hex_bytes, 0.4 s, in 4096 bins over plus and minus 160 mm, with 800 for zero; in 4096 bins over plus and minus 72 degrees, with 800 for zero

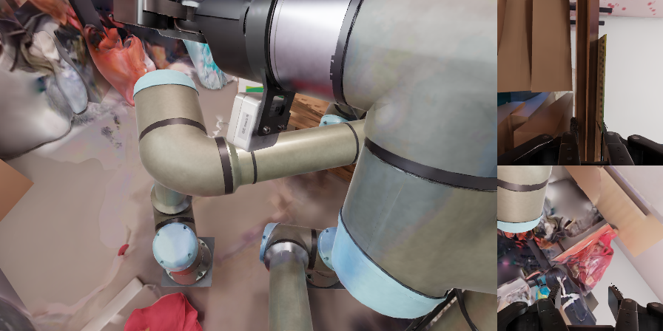R -92 174 268, -76 30 58, -63 -55 -54, 56. L 346 564 666, 45 10 89, -1 -99 12, 22. Camera 1202, 1 87 49, 100 -1 0

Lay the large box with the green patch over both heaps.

8008008008008008005D88087D1803800800800FFF
